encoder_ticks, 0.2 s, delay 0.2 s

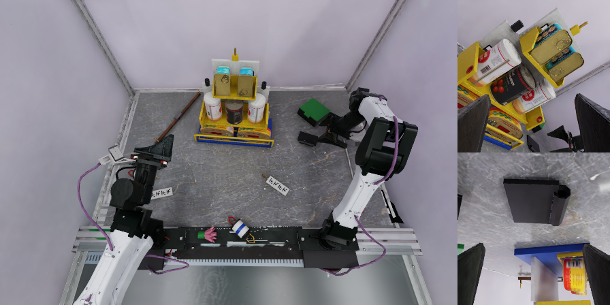R joints -17 122 95 -62 -16 95, 420 -348 71, 10 24 -96, -93 37 0, 83. L joints -14 17 14 17 -7 -55, 252 236 290, 97 -11 22, -25 -52 82, 70. Camera -108 16 857, 49 3 -87, 1 -100 -3
1860,3431,3132,1342,1871,3134,83,1888,2242,2202,2236,1973,1420,70

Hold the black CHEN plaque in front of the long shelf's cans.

1874,3445,3095,1417,1882,3155,84,1888,2240,2203,2229,1974,1421,71
